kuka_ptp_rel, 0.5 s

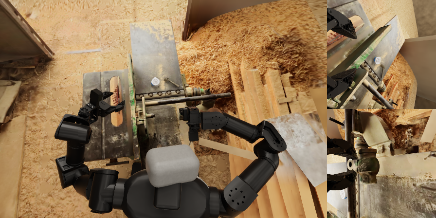R joints -74 -47 78 -119 46 -27 79, 459 -89 111, 49 8 -87, -17 98 0, 31. L joints -7 39 27 -142 36 89 -31, 463 292 201, 71 -41 -57, -50 -86 0, 77. Camera 64 24 1174, 34 2 -94, 8 -100 1

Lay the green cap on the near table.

R: PTP_REL {A1 11.21, A2 10.34, A3 5.00, A4 -4.23, A5 12.45, A6 12.12, A7 8.10}
R: GRIP(0.0)
L: GRIP(77.7)
